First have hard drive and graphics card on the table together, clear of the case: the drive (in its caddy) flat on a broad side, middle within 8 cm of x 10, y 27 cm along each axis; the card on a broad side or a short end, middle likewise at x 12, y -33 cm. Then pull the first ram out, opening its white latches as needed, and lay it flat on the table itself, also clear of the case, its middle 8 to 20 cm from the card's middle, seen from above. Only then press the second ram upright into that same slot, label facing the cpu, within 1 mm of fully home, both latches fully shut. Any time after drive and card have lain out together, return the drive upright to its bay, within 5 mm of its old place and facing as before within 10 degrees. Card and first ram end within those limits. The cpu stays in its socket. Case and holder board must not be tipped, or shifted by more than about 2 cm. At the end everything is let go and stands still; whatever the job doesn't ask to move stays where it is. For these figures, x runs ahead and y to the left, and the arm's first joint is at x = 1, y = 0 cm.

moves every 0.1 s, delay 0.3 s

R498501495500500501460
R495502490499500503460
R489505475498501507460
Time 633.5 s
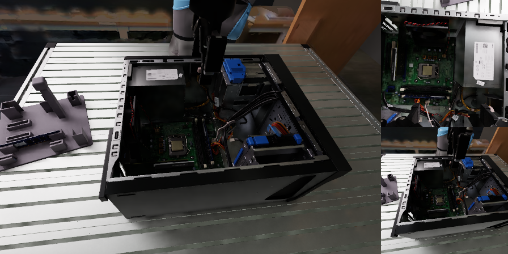C552 R510564338496600502486497599088

R483506461496501510490
R475510442495501515460
R468512427494502519460
R463517418493502522465
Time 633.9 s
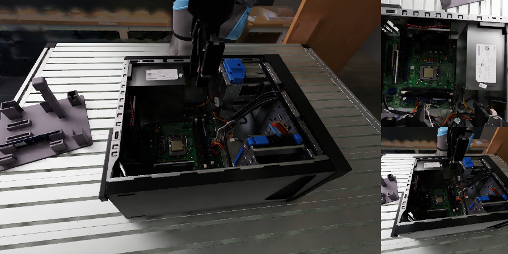C552 R508565336494600502486497599066

R461520413492502523465
R461530424493502520475
R463538435494502517490
R467547454496501511500
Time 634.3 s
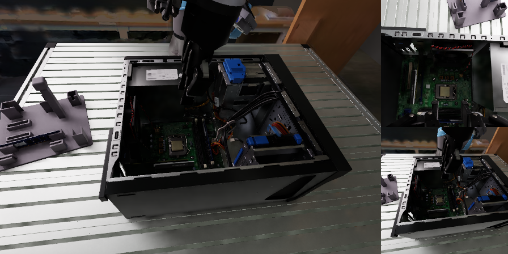C552 R501568320479598498488500599030

R470554469498501507500
R477549482499500504500
R480542491
R486529495
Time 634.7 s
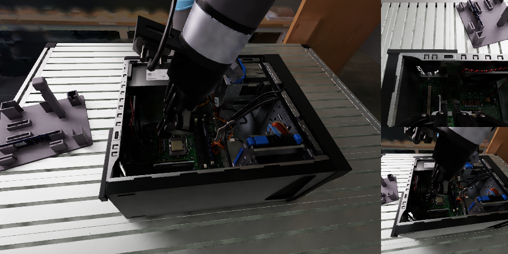C552 R492576304465594493489503599012

R491518498
R495510499
R497505500
R498502500
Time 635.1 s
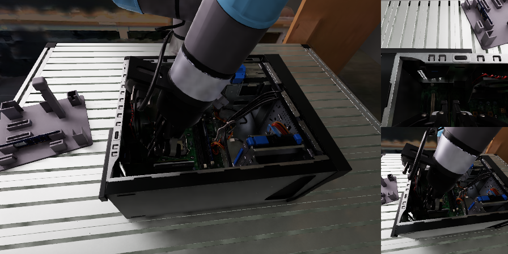C552 R487587301463593493489503599012

R498501500
hold
hold
hold
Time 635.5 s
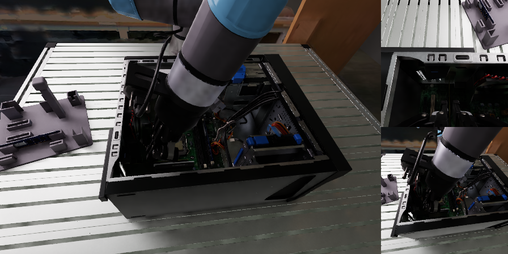C552 R487588301463593493489503599012

R497506500
R495511500
R491523499
R487532499
R487533498
R487532498
R490527499
R491523499
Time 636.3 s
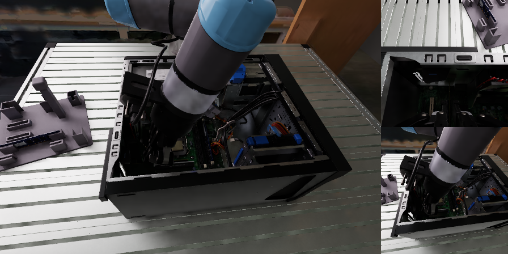C552 R484593301463593493489503599012

R494516499
R497510499
R499506500500500499488
R500503500500500499488
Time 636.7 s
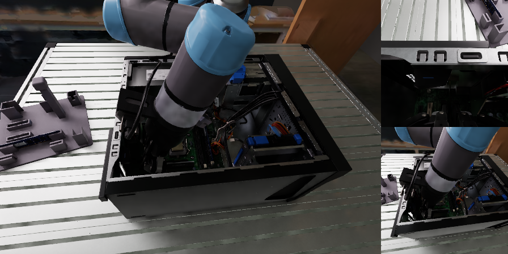C552 R481600300463593493489503599012

R500501500500500500488
hold
hold
hold
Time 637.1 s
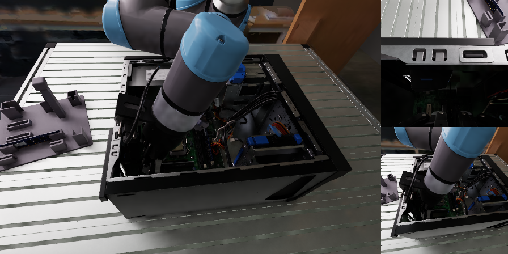C552 R481602300463593493489503599008

R501497500
R501494500
R501490500
R501486499
R510481500
R518478500
R528468500
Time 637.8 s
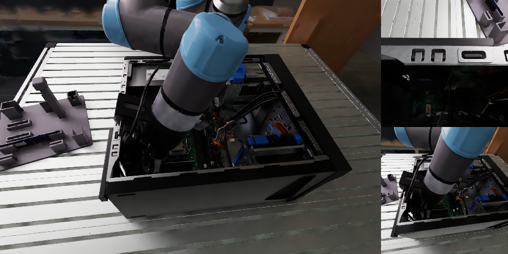C552 R481602301463593494489502599003

R538463502
R543450505
R545438506
R537422508
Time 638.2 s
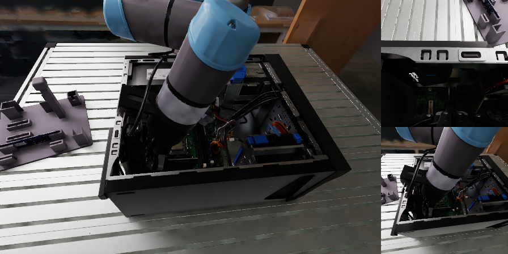C552 R484597301463593494489503599003

R529409511
R518401514
R510396518500501499498
R497407528503505496498
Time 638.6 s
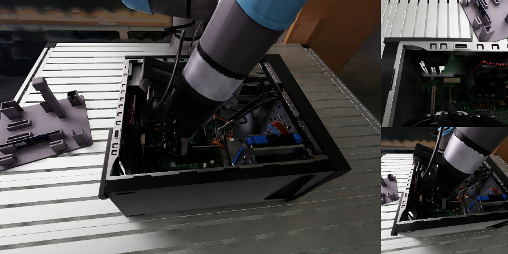C552 R493584302463593494489503599003

R488419537506510494498
R472443555512519489498
R459462569518527486498
R450478582522533483498
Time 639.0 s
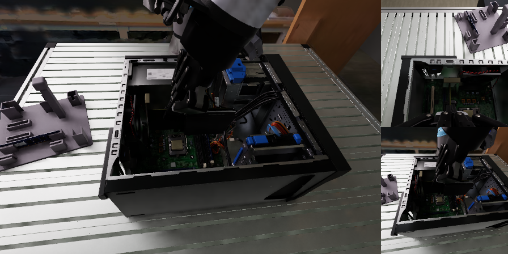C552 R496561306464593495490502600003

R444488590525538480498
R441494595526540479498
R439496597527542478498
R439497597528542478498
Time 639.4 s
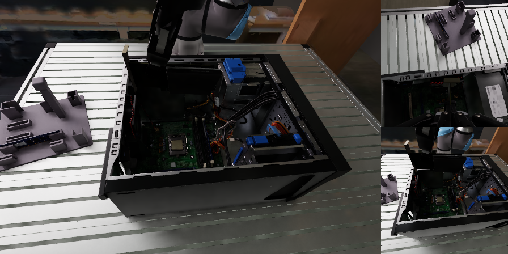C552 R485550324477596517513486598003

R439498597528542478498
R439498597528542478498
R439498596528542478498
R439499596528543478498
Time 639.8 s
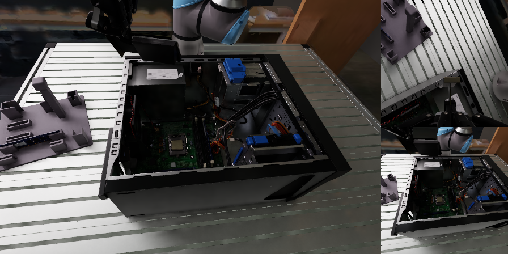C552 R471550344500592539537463585003

R439499595528543478498
R440507594527541479498
R440515593526539479498
R445534586522534482498
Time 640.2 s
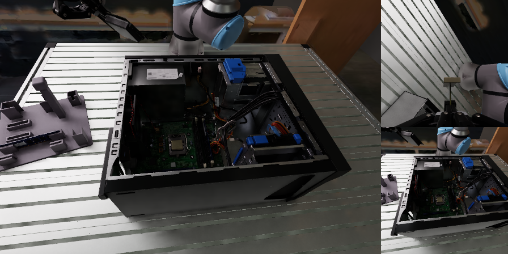C552 R456550367533578554553438557003

R450550581519529484498
R459569569514521488498
R468584559510515492498
R475595549506509495498
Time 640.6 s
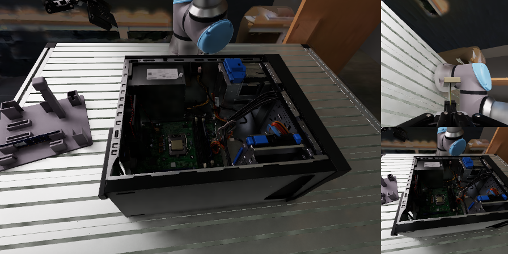C552 R442554389562558553555420524003

R480602542503505497498
R485598534502502499498
R488591528
R492580520
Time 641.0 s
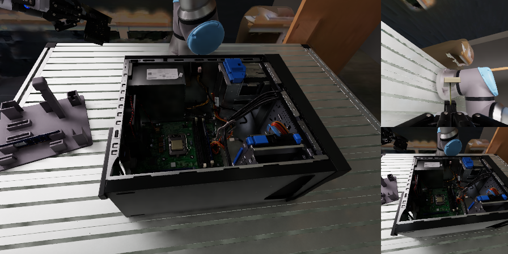C552 R433572404574548548550414508003

R495571513
R498557508
R499545504
R500533502
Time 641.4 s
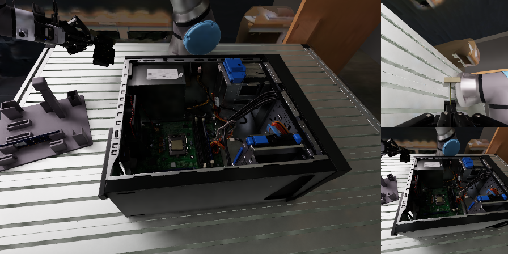C552 R430595412575547547550414506003

R500525501
R500516500
R501510500
R501505500500500500522
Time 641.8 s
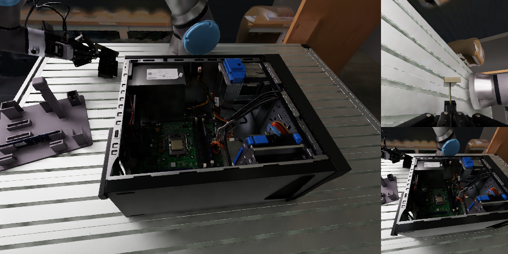C552 R429607413575547548550414506003

R500502500500500500522
R500501500500500500522
R500500500500500500522
R500500500500500500510
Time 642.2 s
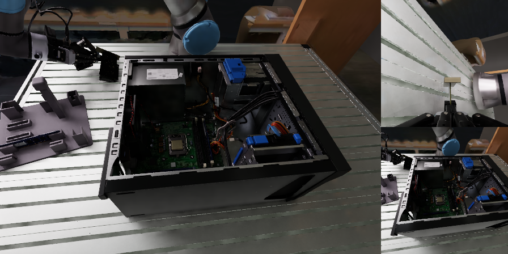C552 R429610413575547548550414506003

hold
hold
R494500497
R487500495
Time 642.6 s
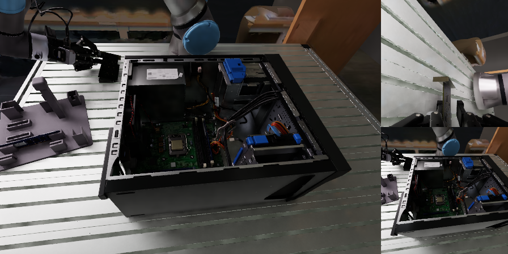C552 R429610413575547548550414506024

R481493493
R477485492
R482465492
R487447493499501500500
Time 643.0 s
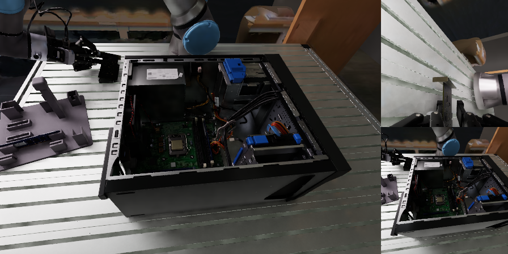C552 R428610413575547548550414506024

R505432487495502503527
R521422481492504506527
R541421472487507510527
R556422465483508514527
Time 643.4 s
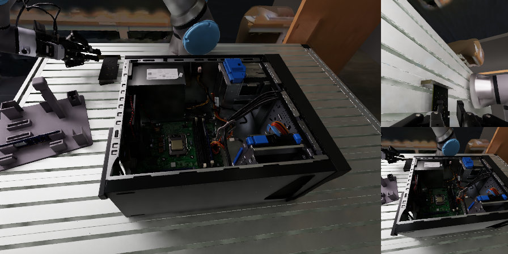C552 R423603411575546547550413506024

R567424460480510516514
R573426457478510517500
R578430453477511518500
R580433450477511518500
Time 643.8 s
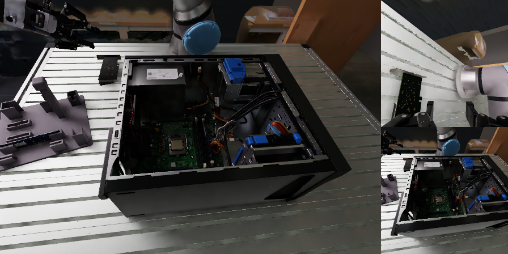C552 R431585406574556539556418511051

R584441446477511518500
R586448442477511518500
R588460437477511518500
R589469433477511518500
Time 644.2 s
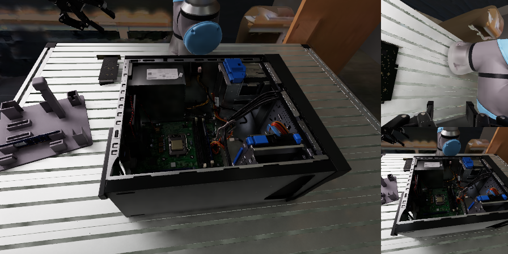C552 R448567395567572520569430519051

R589481429477511517500
R589489426478510517500
R589494425478510516500
R589497424478510516500
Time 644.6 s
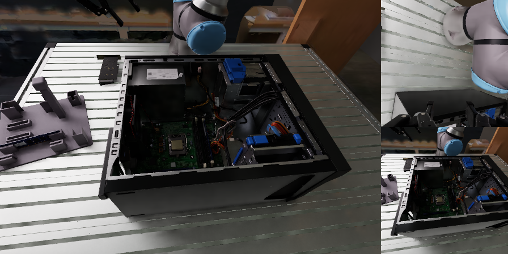C552 R469557380556583500581446524051

R590499424478510515500
R590499424478510515500
R591499424478510515500
R592499425478509515500
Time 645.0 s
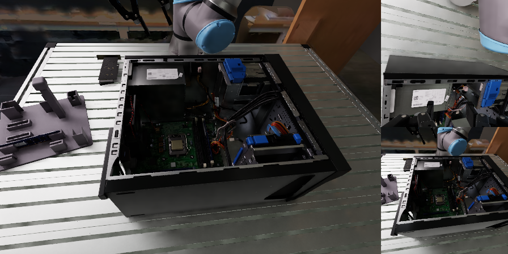C552 R489555362542589480590463524051

R593498425478509515500
R593498425478509514500
R588503427480509513500
R582508429481509511500
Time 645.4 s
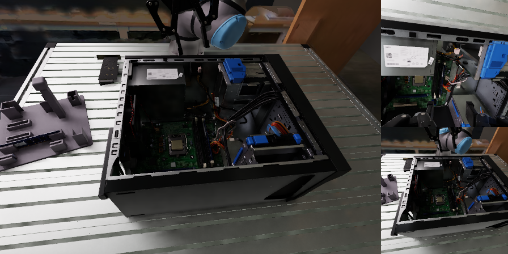C552 R509556343527589462596480521051

R565521436485507508500
R549533443489505505500
R533534455493502503500
R521532465496501502500
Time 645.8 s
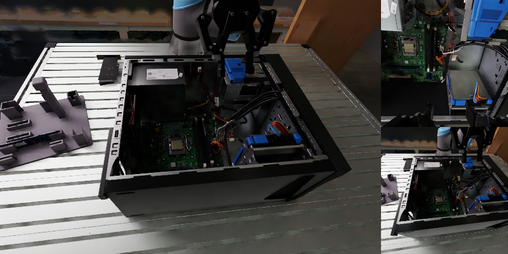C552 R528557325512584447599495516051

R513523478
R508514487
R505507493
R504503496
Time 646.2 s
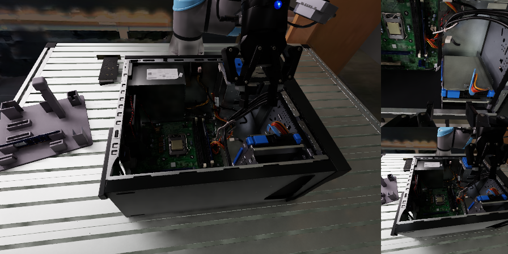C552 R537565313508580441599500513051

R503501498
R503500499
R503499500
R502499500
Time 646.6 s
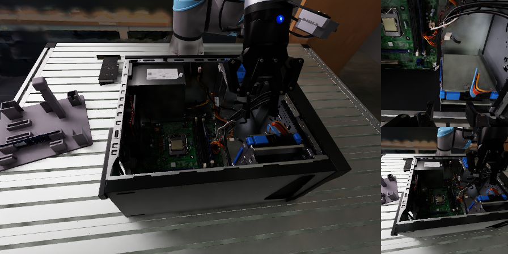C552 R538568311507580440599500512051

R502499500
R502499500
R502499500
R502499500
R502499500
R502499500
R502499500
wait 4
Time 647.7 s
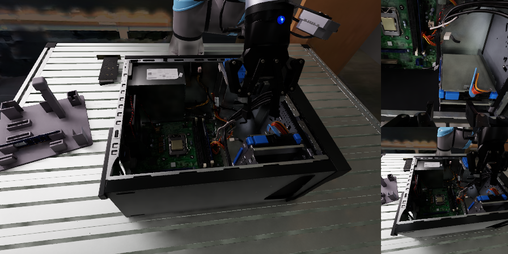C552 R538568311507580440599500513051

hold
R500504497
R500509495
R501518489
R502526485
R502527484
R502526484500501500500
